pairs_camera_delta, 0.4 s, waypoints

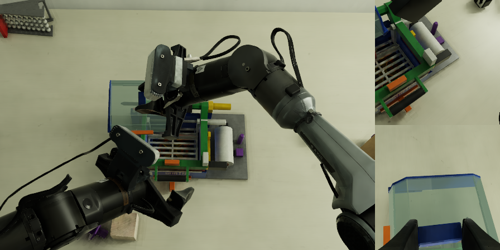R -76 -46 680, -78 16 61, 8 -94 34, 35. L -40 87 644, 54 -12 83, 76 50 -42, 99. Camera 849, 4 -42 -91

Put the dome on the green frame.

R: position x=+55 y=+49 z=+43 rotation rx=-9.3 ry=+5.2 rz=+2.7 grip=-35 | L: position x=+0 y=+0 z=+0 rotation rx=+0.0 ry=+0.1 rz=+0.0 grip=+1
